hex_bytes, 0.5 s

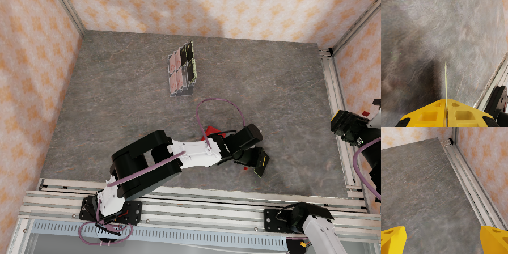R 436 499 219, 31 58 75, 93 0 -38, 66. L 253 735 170, 75 66 -6, 60 -72 -35, 0. Camera 780, 1 93 37, 100 -1 0

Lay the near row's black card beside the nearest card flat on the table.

8008008008008008004947F87F17FD7FB8067F8FFF
